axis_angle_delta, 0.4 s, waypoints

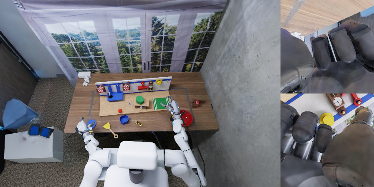R 522 -225 232, 59 63 -50, -73 68 -1, 69, tips -64 -118 245, -62 -200 245, -21 -128 155, -1 -126 152, 16 -134 143. L 371 453 113, 47 -2 -88, 31 94 15, 91, tips -85 121 215, -87 228 213, -33 154 119, -11 157 116, 4 170 108. Camera -157 -15 1381, 55 0 -83, 1 -100 0

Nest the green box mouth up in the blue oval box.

right position: 1.7 7.5 -2.4; rotation: -0.50 0.68 0.53 4.7; gripper: 8.1; thumb: -0.2 0.5 -0.1; index: -0.2 -0.6 -0.1; ring: 0.0 0.0 0.0
left position: 1.2 -0.7 6.9; rotation: 0.73 -0.42 -0.54 10.8; gripper: 9.4; index: 0.0 0.0 0.0; middle: 0.0 0.0 0.0
